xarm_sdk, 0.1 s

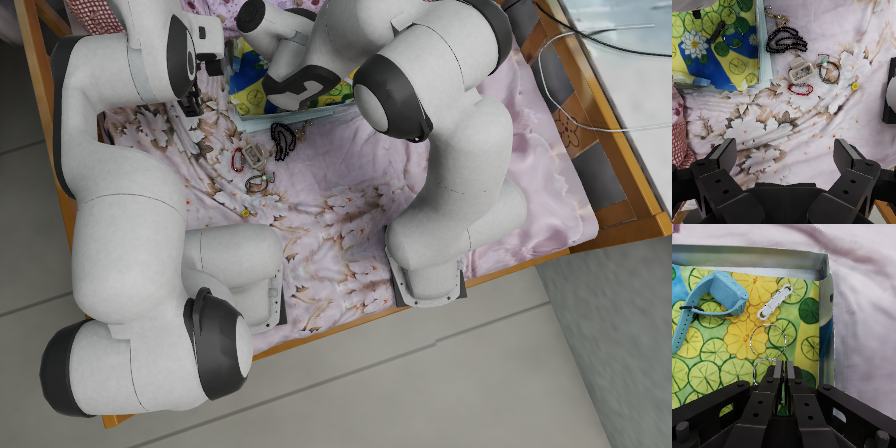R 444 -16 92, 3 -33 -94, -100 -1 -2, 3. L 335 220 339, -1 2 -100, -100 3 1, 85. Camera -102 9 1214, 15 -2 -99, -14 -99 0
right.set_servo_cartesian([444.1, -16.5, 91.9, -178.7, -19.5, -89.6])
right.set_gripper_position(26)
left.set_servo_cartesian([334.8, 219.6, 338.7, 179.4, 1.1, -91.6])
left.set_gripper_position(849)

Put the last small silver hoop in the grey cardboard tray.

right.set_servo_cartesian([468.2, -14.1, 73.8, -180.2, -20.1, -90.2])
right.set_gripper_position(1)
